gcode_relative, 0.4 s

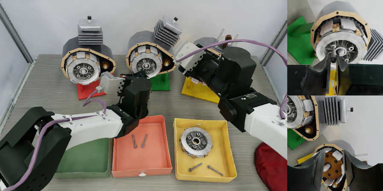R 478 -147 282, 89 43 -15, 39 -54 75, 33. L 506 21 171, 97 19 -15, 20 -29 94, 9. Camera 4 0 709, 60 1 -80, 2 -100 0

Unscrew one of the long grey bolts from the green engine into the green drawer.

T1 G91 G1 X0.0 Y0.0 Z0.0 A0.0 B0.0 C0.0 S32.0
T2 G91 G1 X-1.6 Y0.4 Z-0.3 A-11.6 B-0.2 C2.3 S0.0
